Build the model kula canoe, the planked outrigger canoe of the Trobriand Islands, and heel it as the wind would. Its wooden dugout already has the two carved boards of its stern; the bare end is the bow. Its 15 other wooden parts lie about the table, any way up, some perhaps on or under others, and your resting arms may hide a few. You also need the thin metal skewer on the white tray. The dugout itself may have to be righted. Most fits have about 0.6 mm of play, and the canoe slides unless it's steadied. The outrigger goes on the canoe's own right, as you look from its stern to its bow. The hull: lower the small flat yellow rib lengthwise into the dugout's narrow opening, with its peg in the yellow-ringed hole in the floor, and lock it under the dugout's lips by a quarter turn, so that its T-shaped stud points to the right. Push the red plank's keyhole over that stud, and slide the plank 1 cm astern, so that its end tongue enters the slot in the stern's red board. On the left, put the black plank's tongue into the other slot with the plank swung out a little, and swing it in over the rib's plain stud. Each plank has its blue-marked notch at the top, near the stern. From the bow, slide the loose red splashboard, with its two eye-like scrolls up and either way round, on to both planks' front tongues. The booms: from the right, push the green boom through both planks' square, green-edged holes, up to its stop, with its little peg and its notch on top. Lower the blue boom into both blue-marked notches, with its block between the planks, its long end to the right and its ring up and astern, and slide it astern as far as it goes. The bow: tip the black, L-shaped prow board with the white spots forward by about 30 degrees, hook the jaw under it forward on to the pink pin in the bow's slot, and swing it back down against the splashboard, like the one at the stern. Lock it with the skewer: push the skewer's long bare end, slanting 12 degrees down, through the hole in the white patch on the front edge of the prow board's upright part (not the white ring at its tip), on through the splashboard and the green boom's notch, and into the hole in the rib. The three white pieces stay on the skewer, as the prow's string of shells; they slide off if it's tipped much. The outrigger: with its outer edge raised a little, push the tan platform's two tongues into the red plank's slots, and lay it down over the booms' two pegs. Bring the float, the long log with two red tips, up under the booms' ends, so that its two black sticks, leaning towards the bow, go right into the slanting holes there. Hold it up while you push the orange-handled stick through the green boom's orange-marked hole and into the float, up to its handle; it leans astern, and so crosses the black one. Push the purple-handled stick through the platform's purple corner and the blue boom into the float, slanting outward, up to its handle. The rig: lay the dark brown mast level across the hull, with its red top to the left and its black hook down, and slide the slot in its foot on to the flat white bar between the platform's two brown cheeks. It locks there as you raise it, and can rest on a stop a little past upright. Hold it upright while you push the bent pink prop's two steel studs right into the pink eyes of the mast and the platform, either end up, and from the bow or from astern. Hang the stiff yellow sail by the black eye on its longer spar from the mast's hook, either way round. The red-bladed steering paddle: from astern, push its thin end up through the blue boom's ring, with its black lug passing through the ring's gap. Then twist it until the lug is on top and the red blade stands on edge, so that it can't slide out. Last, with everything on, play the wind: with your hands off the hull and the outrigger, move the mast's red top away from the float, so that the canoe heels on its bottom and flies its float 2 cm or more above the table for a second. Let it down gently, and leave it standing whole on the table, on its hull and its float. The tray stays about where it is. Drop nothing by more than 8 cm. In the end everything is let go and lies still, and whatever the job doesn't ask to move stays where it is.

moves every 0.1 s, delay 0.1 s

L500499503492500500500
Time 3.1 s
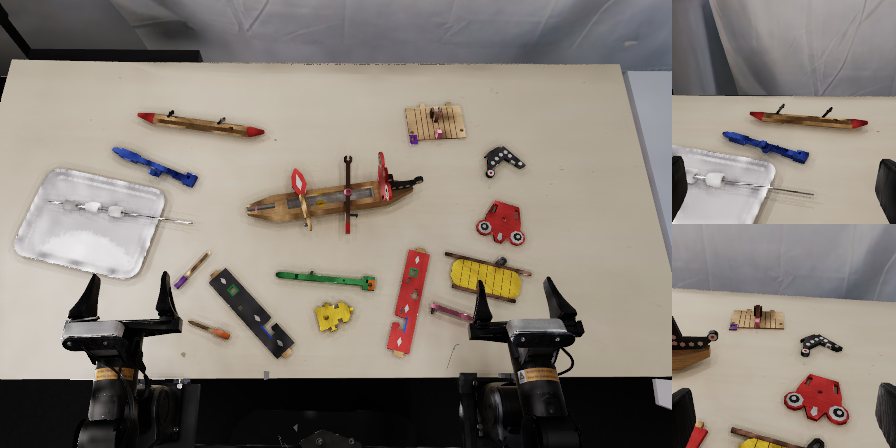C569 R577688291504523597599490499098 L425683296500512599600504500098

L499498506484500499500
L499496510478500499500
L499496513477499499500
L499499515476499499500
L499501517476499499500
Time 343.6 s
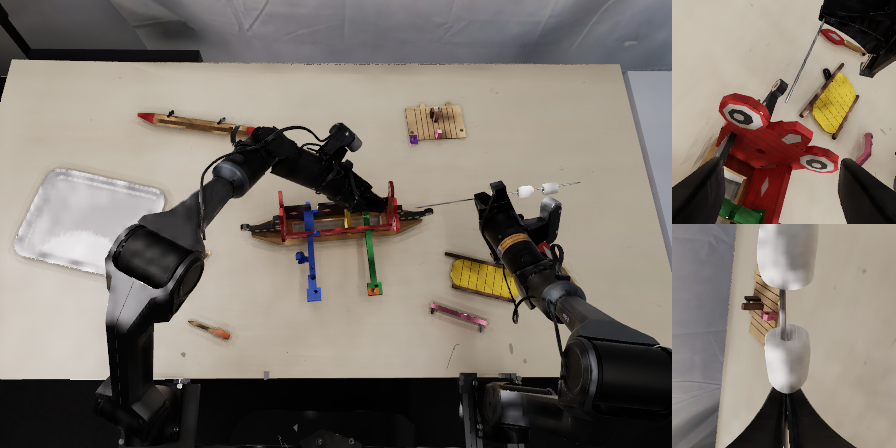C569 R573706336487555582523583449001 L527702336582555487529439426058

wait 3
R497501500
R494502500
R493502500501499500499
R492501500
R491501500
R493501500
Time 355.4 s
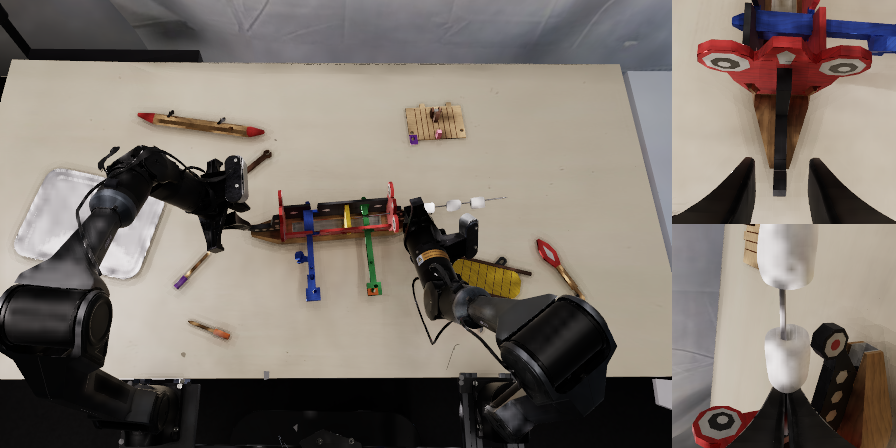C569 R542713333489553584523584450001 L469708328551586498506494400026

L498517500
L499514500
L499512500
L499511499
L499511499
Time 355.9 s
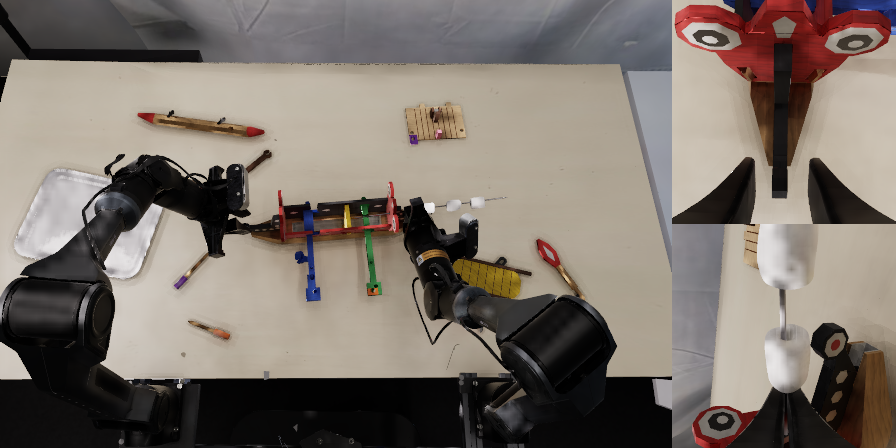C569 R542713333489553584523584450001 L469713328550586498506495400026

L499512499499501501500
L499509499
L499506499
L499504499
L499503499
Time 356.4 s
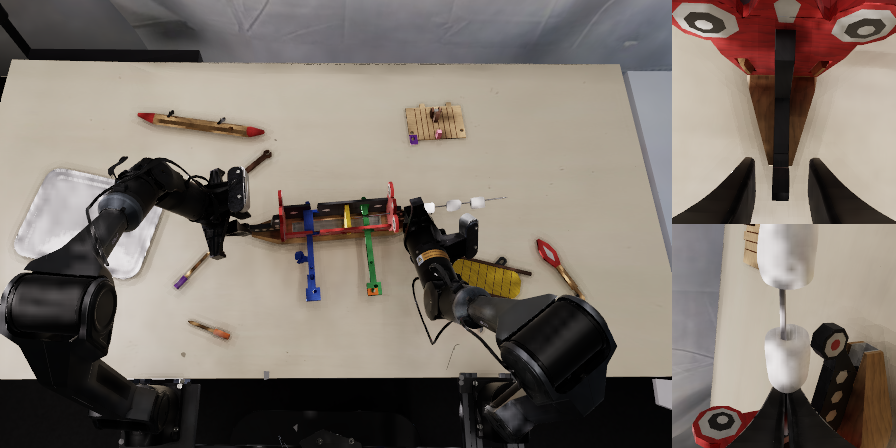C569 R542713333489553584523584450001 L468716328550587498506494400026

L499503499
L500502499
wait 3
L504504500501500500500
L508506501502500499500
L510507502
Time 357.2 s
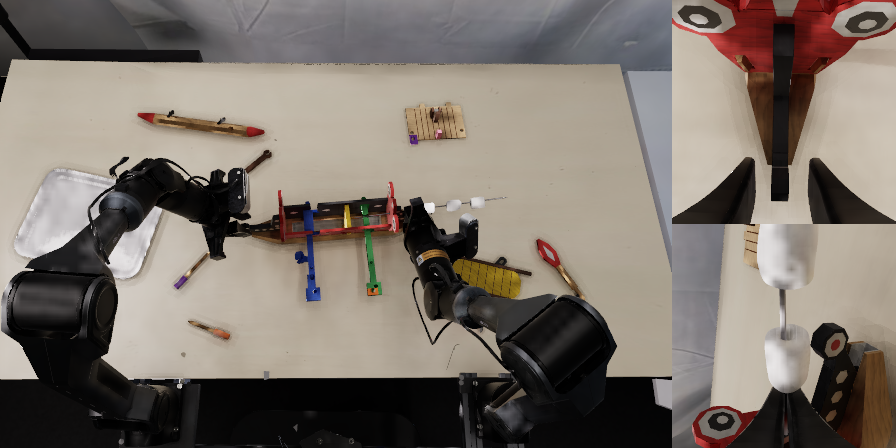C569 R542713333489553584523584450001 L468717328550587498506494400026

L510504501
L508504501
L507505501
L507506501
L507505500
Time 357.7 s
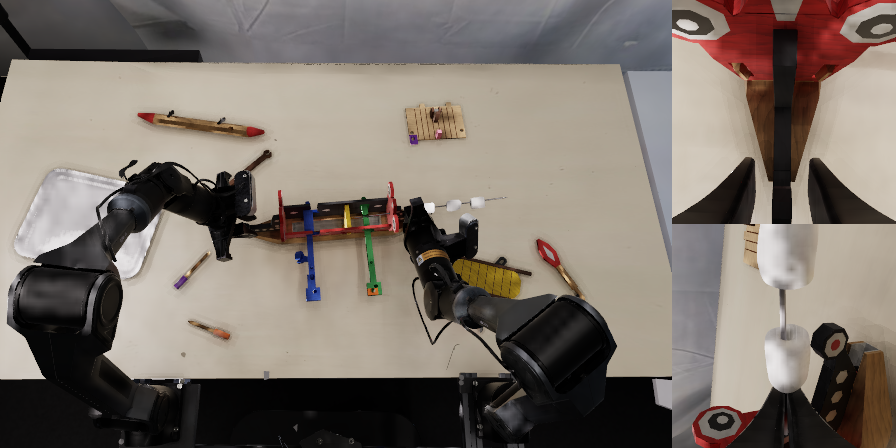C569 R542713333489553584523584450001 L471720328550587499505496400026

L506504500
L506504500
L505502500
L504501500
L504500500
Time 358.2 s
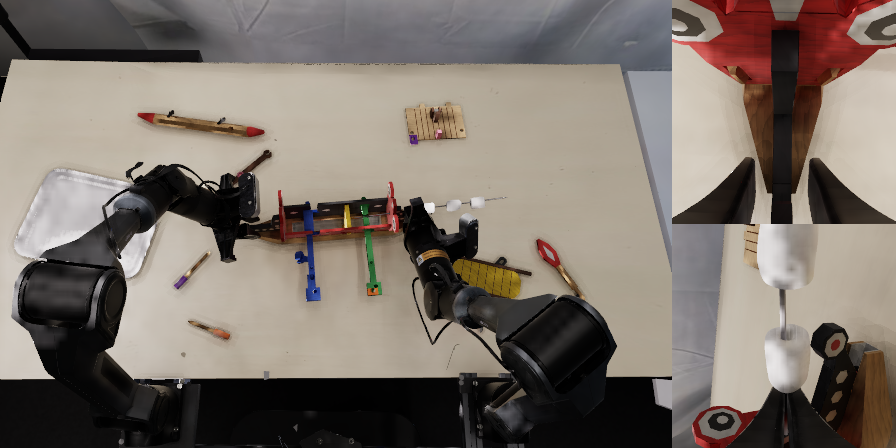C569 R542713333489553584523584450001 L472722328550587499505496400026

L503499500
L503499500
L503499500
L503499500501500500475
L502500500501500500475
L501500500500500500490
L500499499500500500492
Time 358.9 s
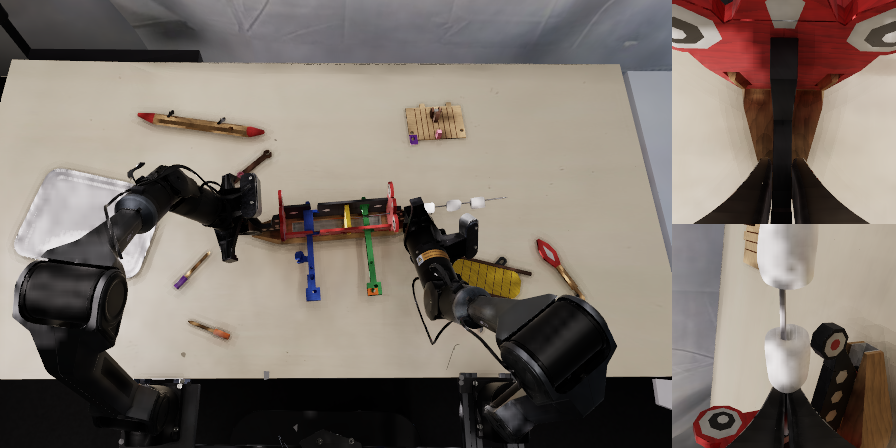C569 R542713333489553584523584450001 L472722329550586499506496400009

L500499499500500500492
L500500500500500500492
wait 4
R498501500
R497501500499499500499
R496501501
R495501501499498501499
R495501501
R496501501
R496500501
R497501501
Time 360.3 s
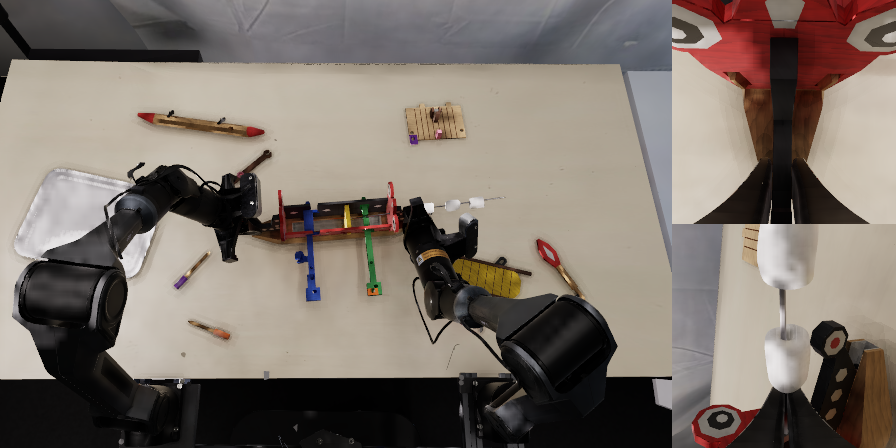C569 R541713333488553584523583450001 L472722329550586499506496400009

R497500501
R498500501
hold
hold
hold
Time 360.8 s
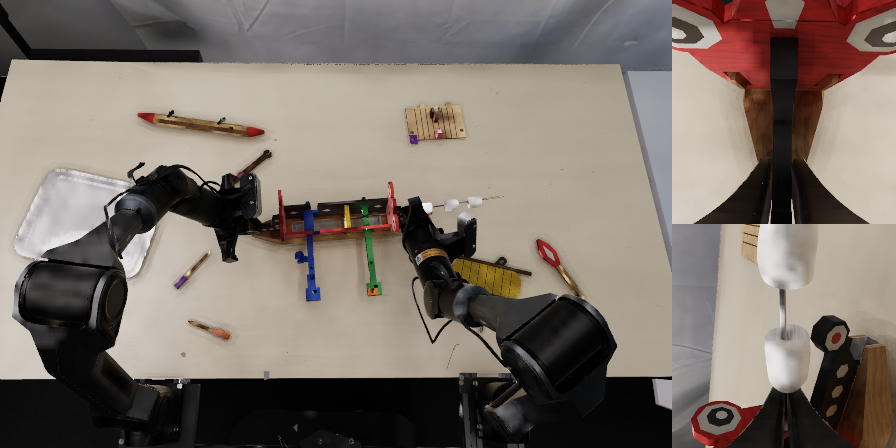C569 R541713333487554583523583450001 L472722329550586499506496400009

hold
hold
R500500500500500500514
R500500500500500500511
R500500500500500500507
hold
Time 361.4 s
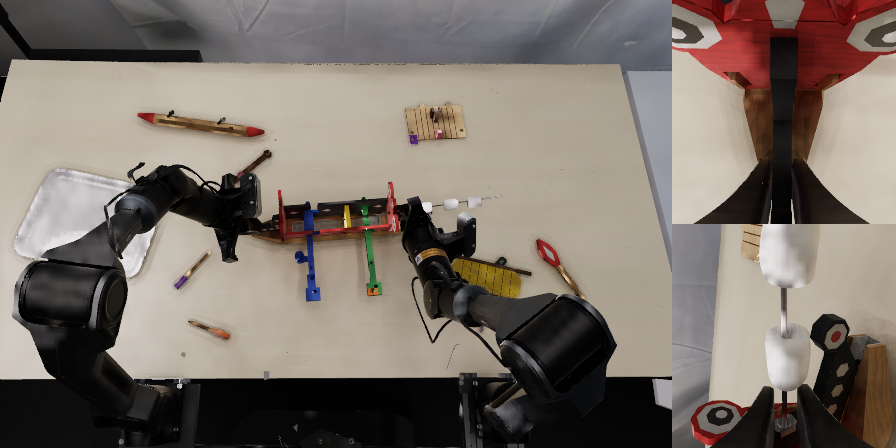C569 R541714333487554583523583450011 L472722329550586499506496400009

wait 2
R503492488
R505485476
R508473479500502498500
R511467488499504496500
R505462496499501497507
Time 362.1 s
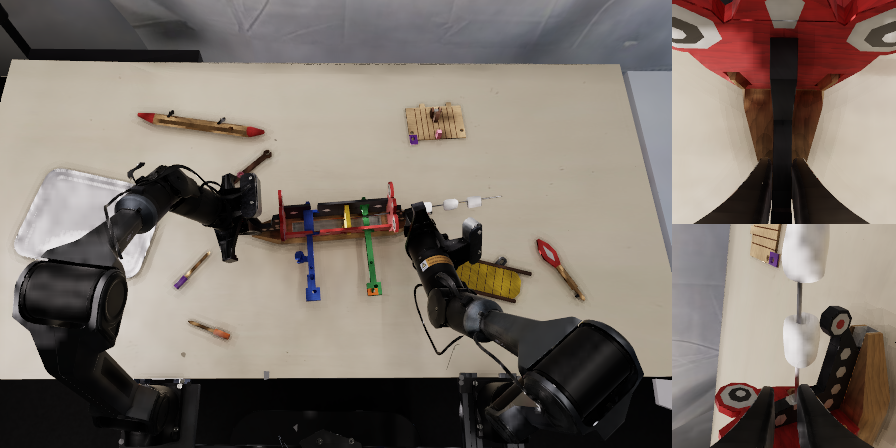C569 R542707328488553584524583450011 L472722329550586499506496400009

R496458499499498499507
R482459513501490496505
R473463525502485493500
R472473533503482489500
R475483535503482487500
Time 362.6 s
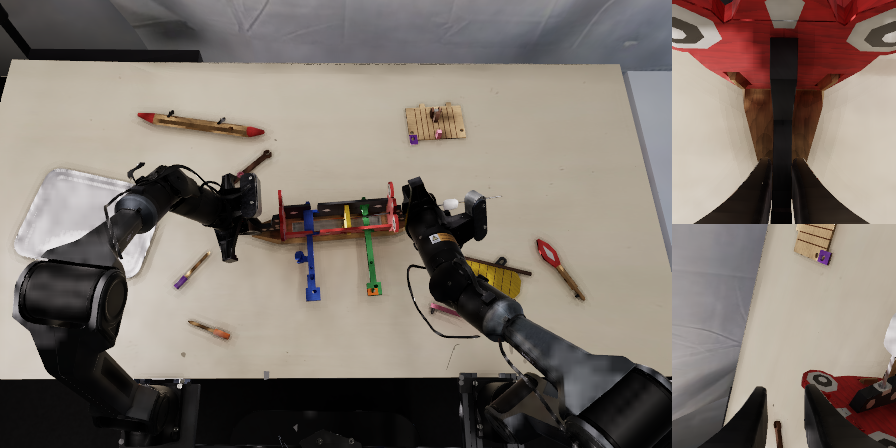C569 R537691334484553583532583454019 L472722329550586499506496400009

R483494525502487489500
R486498527502487488505
R487499532503486485505
R491499525502489488500
R493501526502488487500
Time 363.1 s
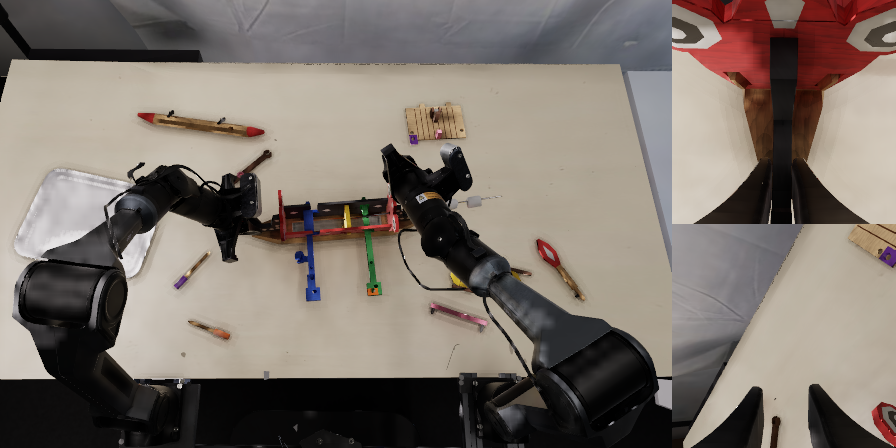C569 R531689347477554581553577465023 L472722329550586499506496400009

R495503530502487485500
R499506537502486482505
R502508538501485480505
R508511537500486479506
R512513536500486478500
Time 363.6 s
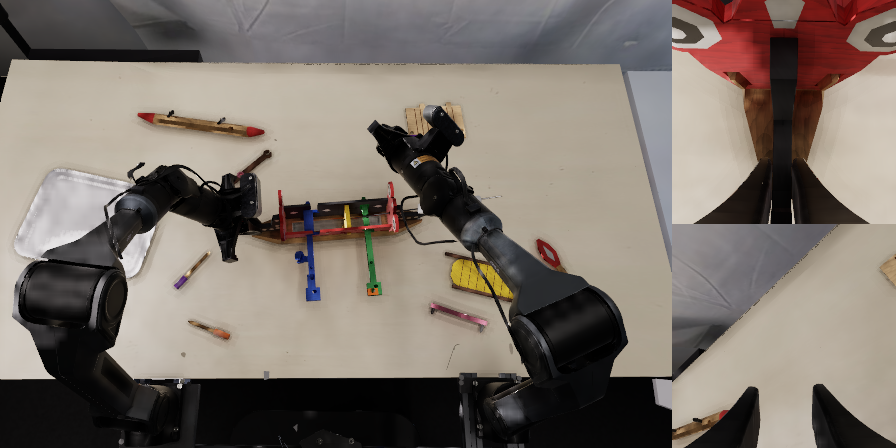C569 R530691362474558578574563477028 L472722329550586499506496400009

R517516534500488478500
R520517533499489479500
R515512522499493485500
R518511520498494486500
R522512521498493485500
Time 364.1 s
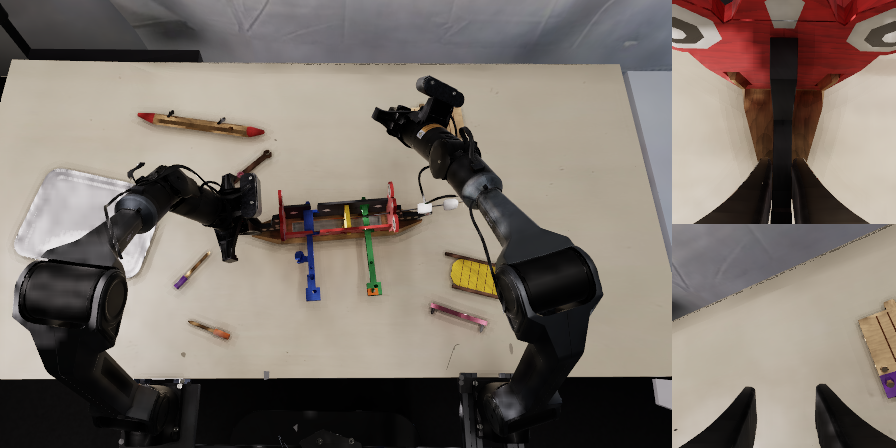C569 R538699375479565573591540490031 L472722329550586499506496400009

R521510519499494487500
R525513519498494486500
R527514519498494485500
R526513518498495485500
R529514517498495485500
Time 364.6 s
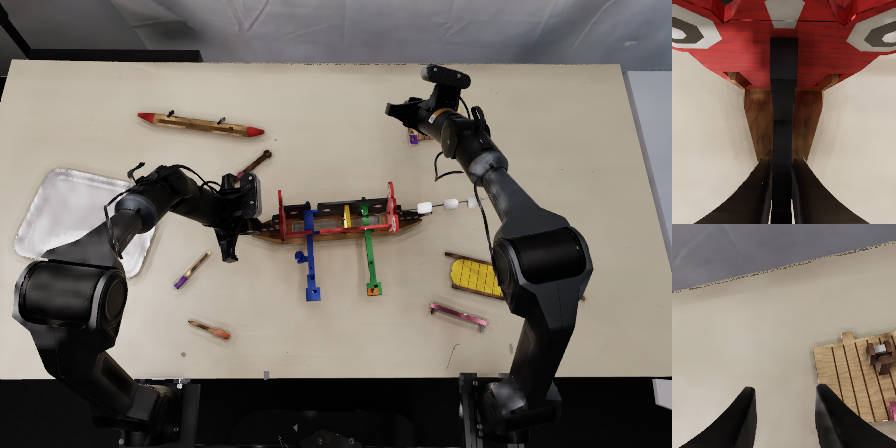C569 R548705384487571569598522497031 L472722329550586499506496400009

R530515516497496486500
R530515515497496486500
R522510510498497490500
R514511506499498493500
R509512504500498496500
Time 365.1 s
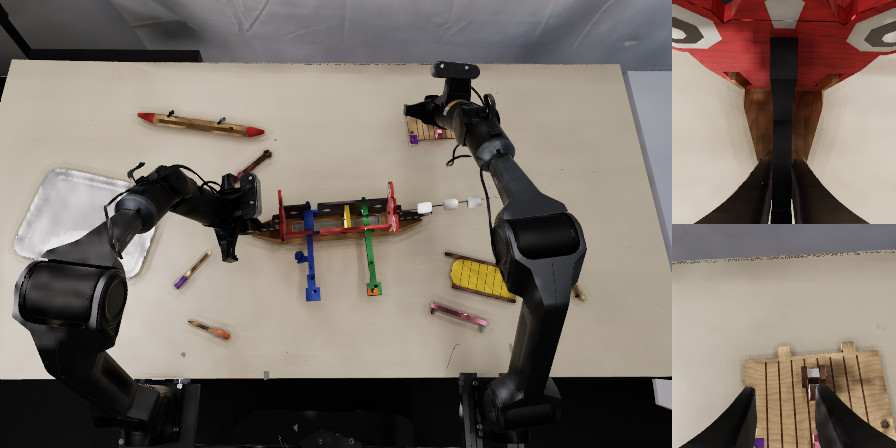C569 R559712389496575566600504501031 L472722329550586499506496400009

R506513503500499497500
R506510504501499497500
R505507504
R504504504
R504504504502500499500
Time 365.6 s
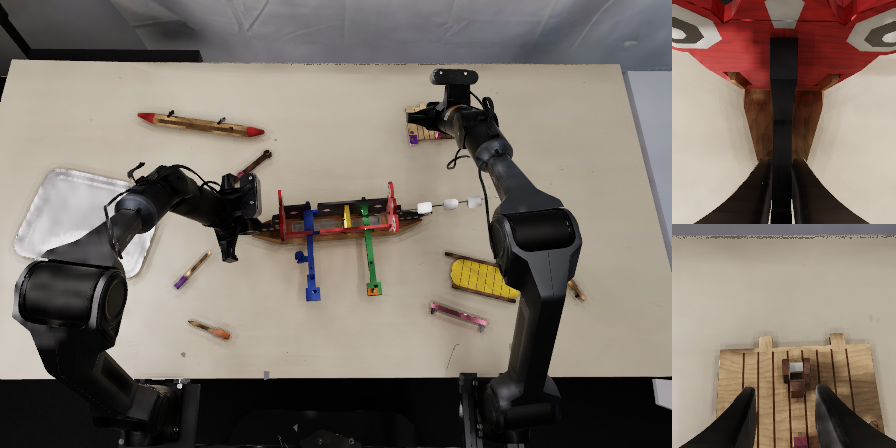C569 R562718390498577564600499503031 L472722329550586499506496400009

R503504503
R503505503501499499500
R503503503
R502500503
R500497503
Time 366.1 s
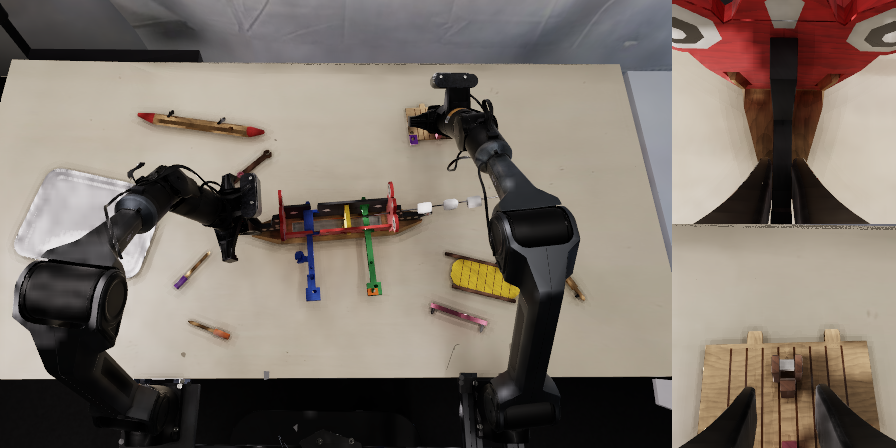C569 R563722390499577563600497504031 L472722329550586499506496400009

R499495503
R499494503
R499495502
R499496501
R500497501
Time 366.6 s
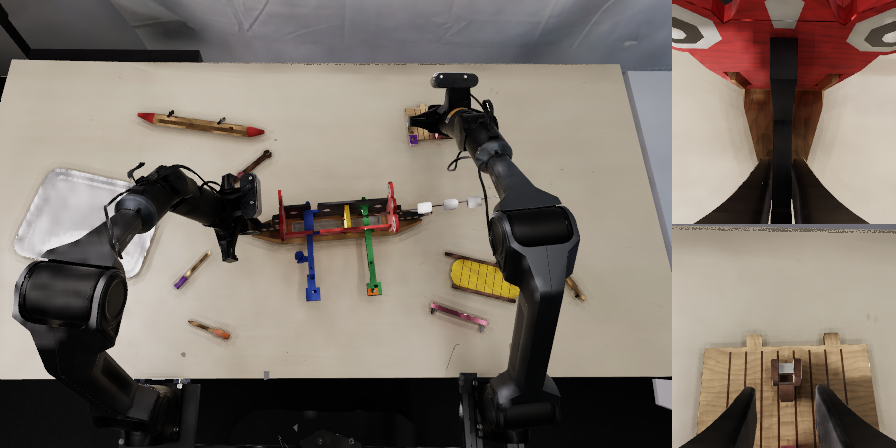C569 R563721391499577564600498504031 L472722329550586499506496400009

R500497501
R500498500
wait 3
R501506508501501499500
R501513516
R501513514
R500517511
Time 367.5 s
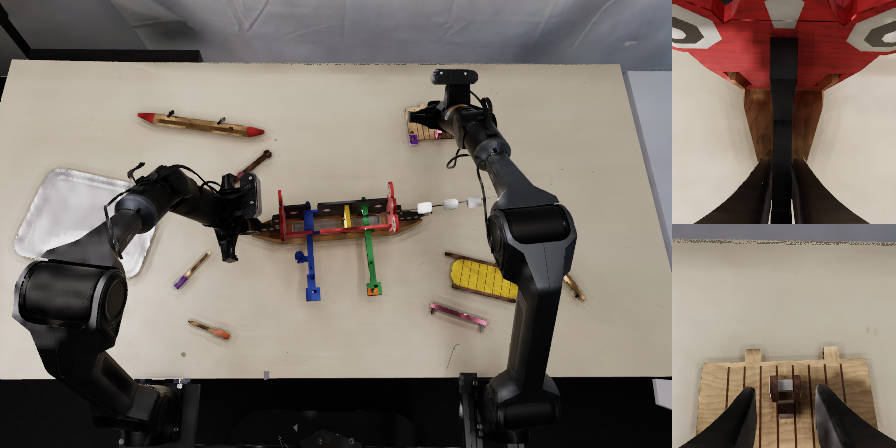C569 R563722394499575566600497504031 L472722329550586499506496400009

R500519511
R500516510
R500515507
R501511503
R501508501
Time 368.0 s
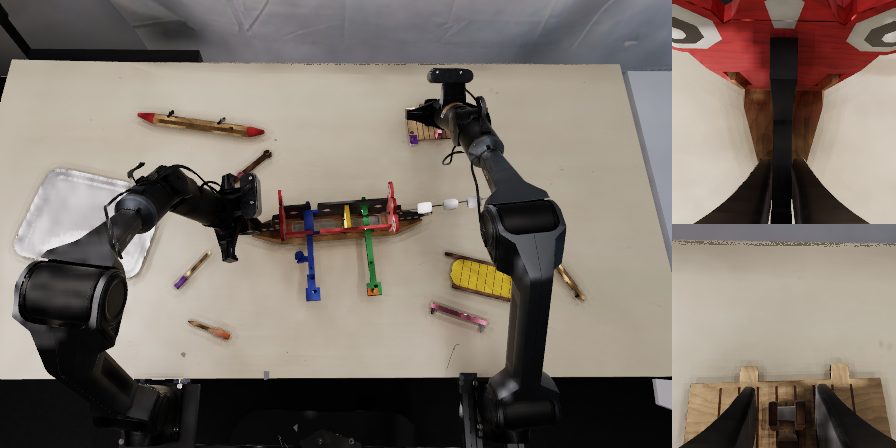C569 R563726398499575566600497504031 L472722329550586499506496400009

R501507500
R501507499
R501508499
R501508499
R501507498498500499468
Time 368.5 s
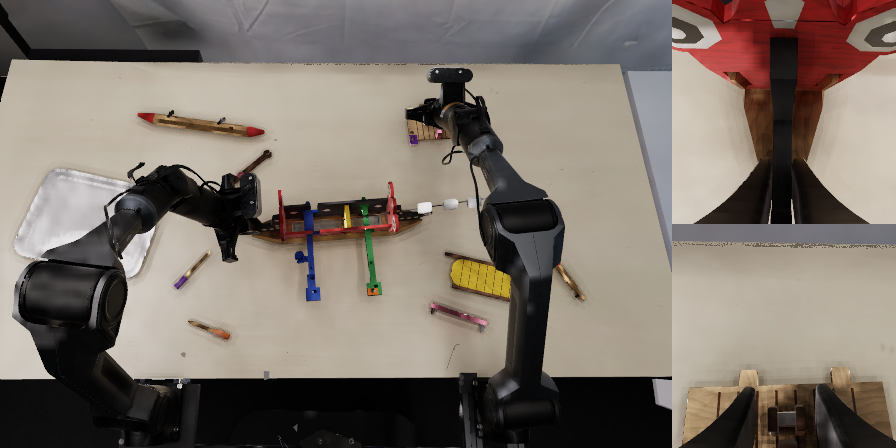C569 R563727398500575567600497504031 L472722329550586499506496400009

R501504498499500499468
R500502499499500499481
R500502499499500499481
R500502499499499500481
R499490499
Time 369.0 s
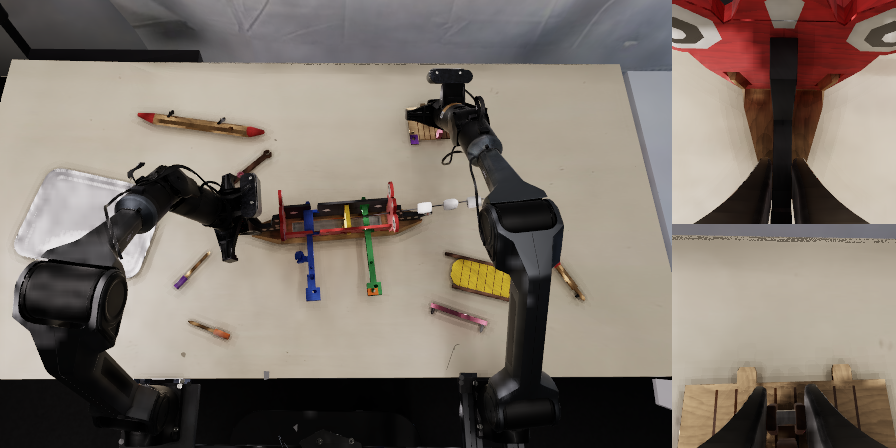C569 R564727398501575566600497503019 L472722329550586499506496400009

R499478498
R500479498
R500481501
R499483504503501501490
R500486504503501501490
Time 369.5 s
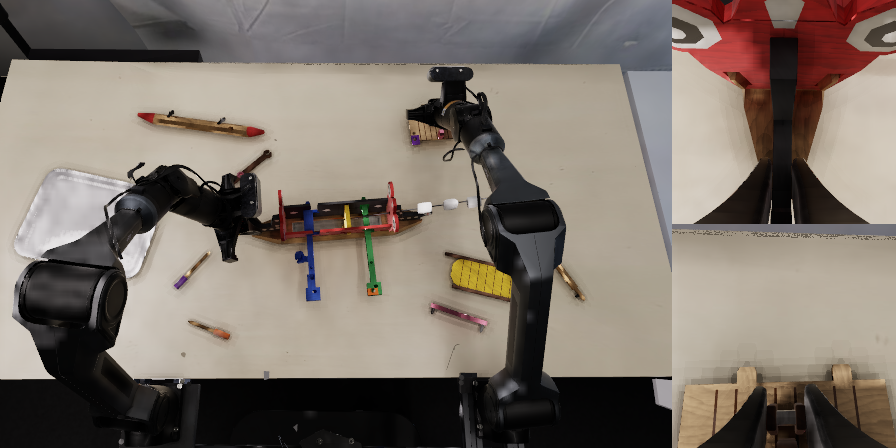C569 R564726397500578563600496504019 L472722329550586499506496400009

R499487503503501501490
R499487503503500501490
R499489503
R500493502
R500497501
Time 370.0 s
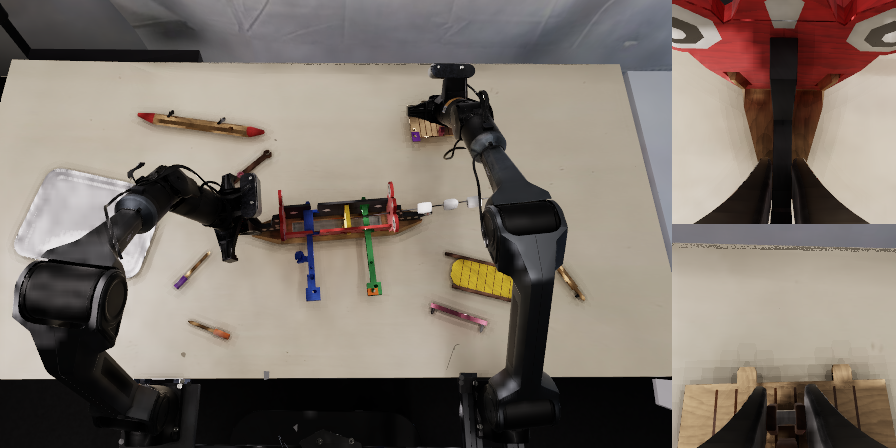C569 R563723397500576564600496504019 L472722329550586499506496400009

hold
hold
hold
hold
hold
